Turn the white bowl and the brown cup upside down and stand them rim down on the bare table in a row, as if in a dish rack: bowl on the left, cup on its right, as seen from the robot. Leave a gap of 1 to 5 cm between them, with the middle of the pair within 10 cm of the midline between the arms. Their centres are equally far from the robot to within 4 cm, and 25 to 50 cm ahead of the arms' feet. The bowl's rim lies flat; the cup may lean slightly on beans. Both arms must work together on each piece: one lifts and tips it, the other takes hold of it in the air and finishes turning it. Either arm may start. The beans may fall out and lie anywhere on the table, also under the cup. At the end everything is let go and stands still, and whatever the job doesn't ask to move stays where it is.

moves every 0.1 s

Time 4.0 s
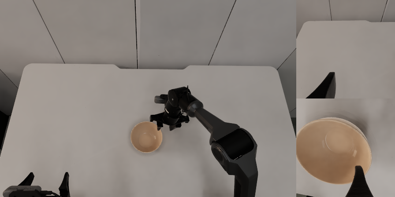C565 R520734326480596482598521502045 L428687274499547588600497503100

R495509498497500499500
R495508499
R497505499
R498503499
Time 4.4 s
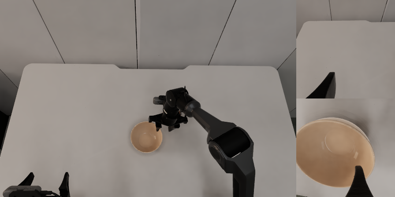C565 R519736326481596481598520502045 L428687274499547588600497503100

R498501499
R498501499
R499501499
hold
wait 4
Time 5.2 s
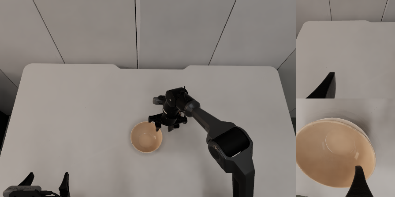C565 R519736326481596480598520502045 L427687274499547588600497503100

R500504497497500499500
R500508495495500497500
R499517492494500496500
R499521490494500496500
